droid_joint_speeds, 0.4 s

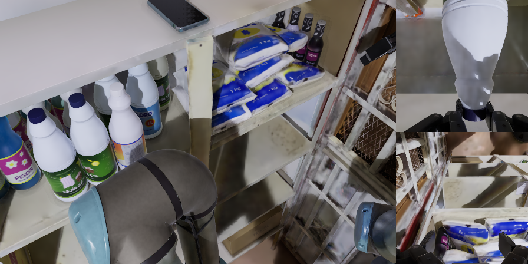R joints 44 -126 110 -95 -71 -40, 376 -285 219, 48 -1 -88, 1 100 0, 87. L joints 99 -40 138 -276 -100 1, 514 387 -65, 100 -1 -5, 1 100 0, 32. Camera 20 443 712, 57 -36 -74, -54 -84 0

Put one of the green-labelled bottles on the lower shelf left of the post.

[0.00, 0.00, 0.00, 0.00, 0.00, 0.00, 0.01, 0.01, 0.04, -0.16, 0.10, 0.01, 0.00, 1.00]
